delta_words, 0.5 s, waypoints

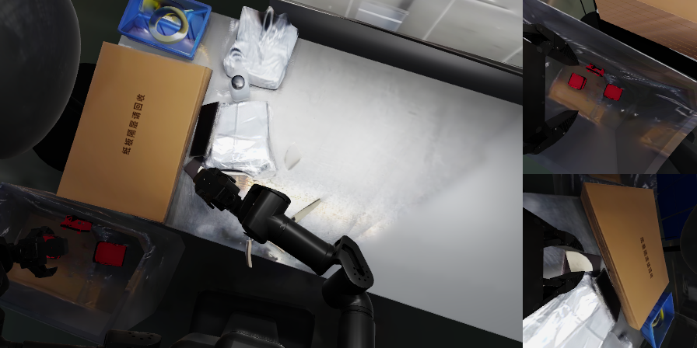R -176 1456 183, -50 75 42, 63 -1 78, 44. L -635 1506 -29, 9 100 1, 15 0 -99, 94. Camera 1502, -1 99 14, 100 1 0

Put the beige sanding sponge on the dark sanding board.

R left 1 down 16 near 1 tipaway 0 close 18 L right 0 tipaway 0 open 1
